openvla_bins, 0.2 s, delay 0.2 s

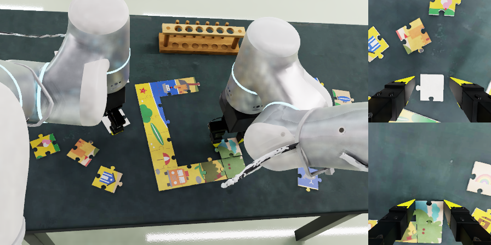R 114 47 959, -15 49 86, 96 -15 25, 56. L -188 -8 928, -14 48 87, -54 -77 34, 64. Camera 850, 15 -48 -86

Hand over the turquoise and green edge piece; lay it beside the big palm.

127 128 128 128 128 128 156 128 128 128 128 128 128 192
